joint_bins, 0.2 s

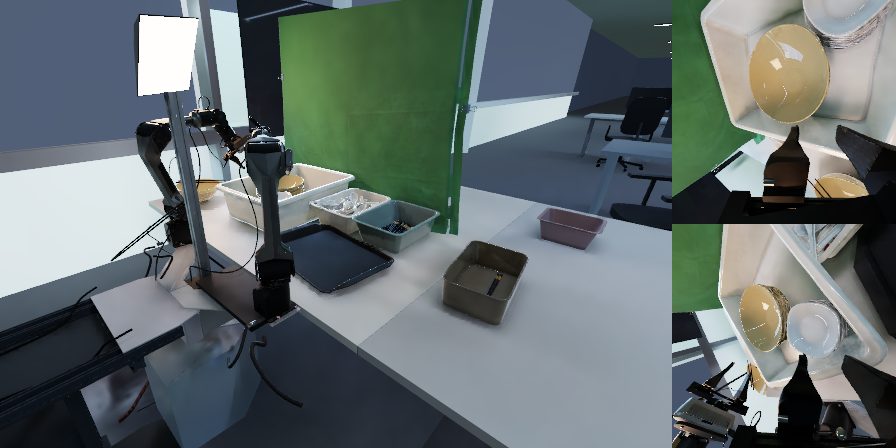R joints 57 101 -92 -10 49 104, 278 91 229, 42 45 -79, -50 -61 -61, 50. L joints 15 75 -72 -11 61 111, 328 336 247, 52 -3 -85, -85 5 -52, 49. Camera -410 -908 572, 66 63 -40, 70 -72 1

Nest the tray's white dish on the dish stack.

128 128 128 128 128 128 129 128 128 128 128 128 128 127
